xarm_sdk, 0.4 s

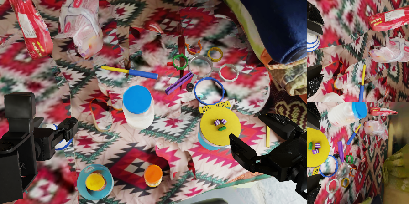R 291 -251 210, 82 29 -49, 32 -95 -3, 82. L 419 206 184, 62 -14 -77, -26 -96 -4, 59. Camera 158 6 865, 34 -8 -94, -23 -97 0
right.set_servo_cartesian([291.2, -251.1, 210.3, -176.4, -60.3, 15.5])
right.set_gripper_position(850)
left.set_servo_cartesian([418.7, 205.7, 183.6, -176.8, -39.2, -17.4])
left.set_gripper_position(613)

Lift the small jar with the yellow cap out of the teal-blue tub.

right.set_servo_cartesian([301.9, -227.7, 211.4, -176.5, -62.7, 16.4])
left.set_servo_cartesian([403.7, 201.4, 177.4, -176.5, -35.5, -19.3])
left.set_gripper_position(617)
